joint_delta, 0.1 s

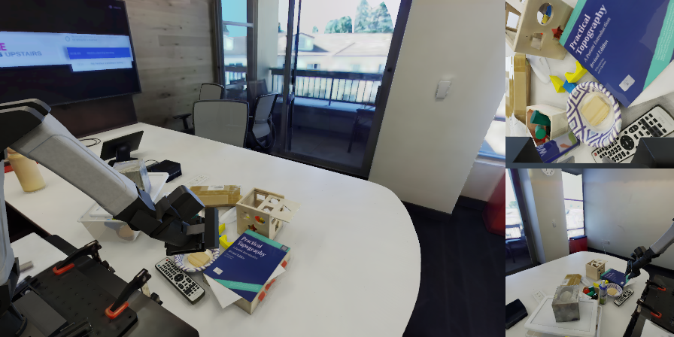R joints -31 105 46 1 -22 37, 350 -109 165, 63 6 -78, -67 -46 -58, 31. Camera -14 -529 654, 79 43 -44, 48 -88 0

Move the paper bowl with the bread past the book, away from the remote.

R487581503525476536499
